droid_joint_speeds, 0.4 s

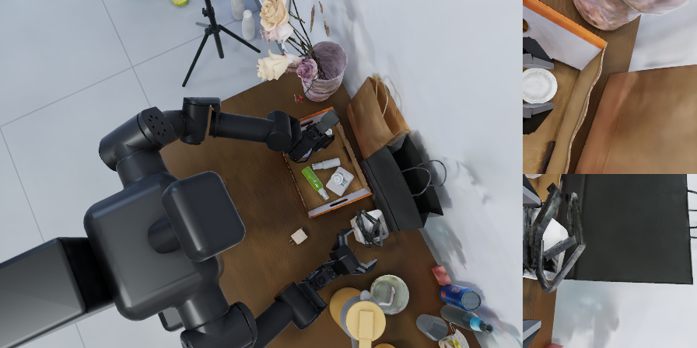R joints 20 -22 9 -106 -19 6 -6, 457 -233 164, 95 14 -26, 14 -99 0, 107. L joints -22 18 -42 -74 66 25 53, 531 159 42, 60 16 -78, 26 -97 0, 39. Camera 183 -98 1488, 5 15 -99, 90 -43 -2

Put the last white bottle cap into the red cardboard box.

[0.00, -0.01, 0.01, 0.00, -0.01, 0.00, -0.01, 0.01, -0.02, -0.04, -0.03, 0.14, -0.05, -0.06, -0.09, 0.51]
